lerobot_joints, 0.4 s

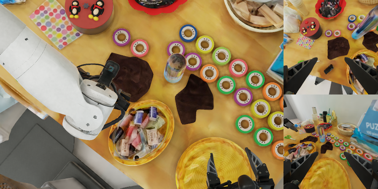R joints -107 -59 124 -112 4 31 74, 372 -303 177, 59 59 -55, 71 -71 -1, 82. L joints -15 -71 27 -117 -168 -17 77, 341 46 156, 32 18 -93, 15 -98 -13, 82. Camera 238 -145 1252, 13 9 -99, 58 -81 0
{"right_j1.pos": -106.5, "right_j2.pos": -59.1, "right_j3.pos": 123.7, "right_j4.pos": -111.7, "right_j5.pos": 3.6, "right_j6.pos": 30.7, "right_j7.pos": 74.3, "right_grip.pos": 100, "left_j1.pos": -14.8, "left_j2.pos": -70.6, "left_j3.pos": 27.4, "left_j4.pos": -116.8, "left_j5.pos": -167.5, "left_j6.pos": -16.7, "left_j7.pos": 77.5, "left_grip.pos": 99}

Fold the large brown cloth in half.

{"done": true}
